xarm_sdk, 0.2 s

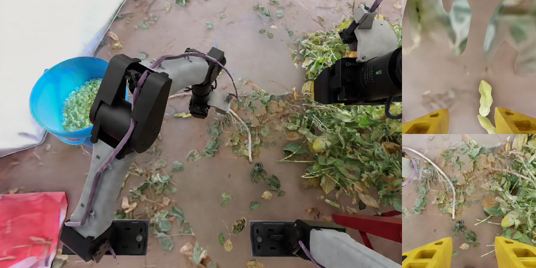R 281 -250 344, 36 2 -93, 3 -100 -1, 37. L 412 -3 33, 3 -2 -100, -98 19 -4, 38. Camera 79 -2 648, 35 0 -93, 1 -100 0
right.set_servo_cartesian([280.6, -249.8, 344.5, -179.6, -21.2, 1.8])
right.set_gripper_position(334)
left.set_servo_cartesian([411.7, -3.2, 32.8, -177.9, -0.6, -101.1])
left.set_gripper_position(345)

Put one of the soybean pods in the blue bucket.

right.set_gripper_position(341)
left.set_servo_cartesian([401.8, 0.0, 22.4, -180.5, 0.3, -101.6])
left.set_gripper_position(344)
